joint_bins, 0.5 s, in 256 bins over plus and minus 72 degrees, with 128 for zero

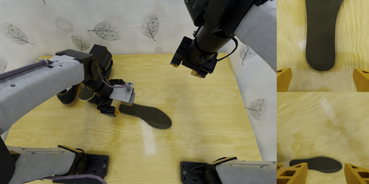R joints 20 93 91 -77 0 44, 307 -116 200, 18 7 -98, -39 -91 -14, 46. L joints -14 90 54 -55 25 87, 228 105 64, -11 -40 -91, -98 18 3, 76. Camera 54 1 562, 41 6 -91, 7 -100 -4

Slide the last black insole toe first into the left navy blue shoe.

128 128 128 128 128 128 123 128 129 128 128 128 128 207
